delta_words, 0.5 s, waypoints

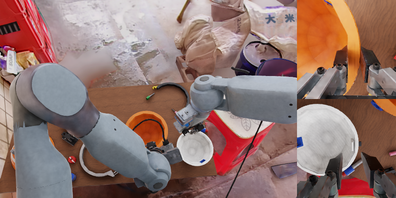R 168 788 302, 0 100 0, -54 0 84, 29. L 22 847 245, 2 88 48, 35 44 -83, 15. Camera 1381, 0 87 50, 100 0 0

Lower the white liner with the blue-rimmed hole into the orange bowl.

R down 29 away 2 tipaway 0 close 11 L left 1 down 7 away 1 tipaway 0 close 15
